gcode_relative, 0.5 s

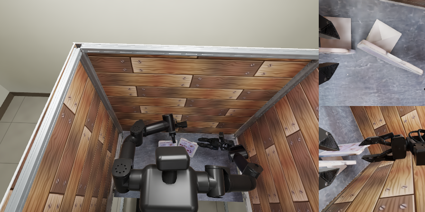R 364 -277 266, 22 90 -37, 90 -34 -27, 33. L 388 -73 223, -26 -20 -95, -96 -9 28, 47. Camera -107 47 1630, 51 1 -86, 3 -100 1

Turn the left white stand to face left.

T1 G91 G1 X0.0 Y0.0 Z0.0 A0.0 B0.0 C0.0 S33.9
T2 G91 G1 X-4.1 Y-3.1 Z-14.4 A0.2 B0.0 C0.4 S29.9
